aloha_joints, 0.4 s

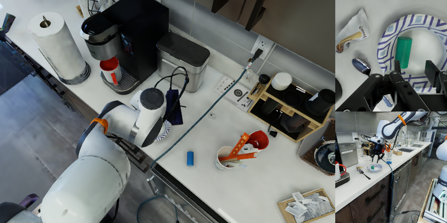R joints -53 16 64 -127 -10 147 -123, 579 131 89, 16 20 -97, -64 -73 -25, 42. Camera 323 -171 944, 34 30 -89, 67 -75 0
[-0.930, 0.285, 1.123, -2.220, -0.175, 2.557, -2.151, 0.47]

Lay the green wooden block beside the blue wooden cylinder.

[-0.726, 0.370, 0.926, -2.212, -0.331, 2.655, -1.941, 0.48]
